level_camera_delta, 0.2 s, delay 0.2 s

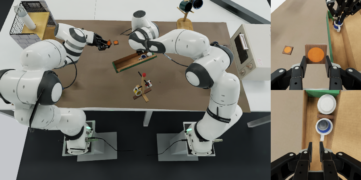R 23 988 732, 1 100 1, 50 1 -86, 17. L -193 907 739, 64 71 29, 41 0 -91, 39. Camera 1079, 0 92 40, 100 0 0

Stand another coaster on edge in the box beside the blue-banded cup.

R500477512493462519501 L500500500500500500461
